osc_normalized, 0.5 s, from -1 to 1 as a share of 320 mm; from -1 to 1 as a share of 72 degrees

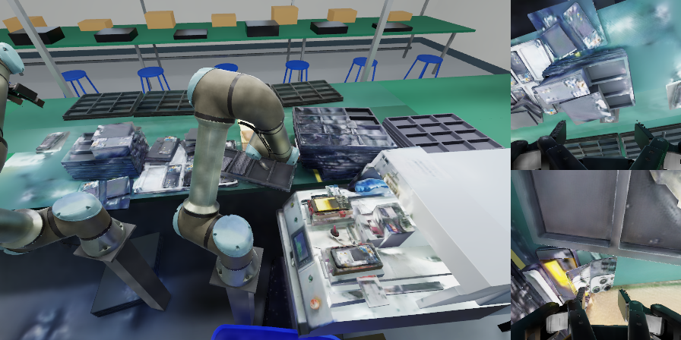R 651 -343 804, 50 -23 -83, 11 97 -21, 46. L 252 542 1182, 49 1 -87, -2 100 0, 88. Camera -339 -409 1566, 71 15 -69, 20 -98 -1

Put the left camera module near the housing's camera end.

[0.026, -0.014, -0.074, -0.001, -0.024, -0.001, -0.01, 0.000, 0.000, 0.000, 0.000, 0.000, 0.000, -1.00]
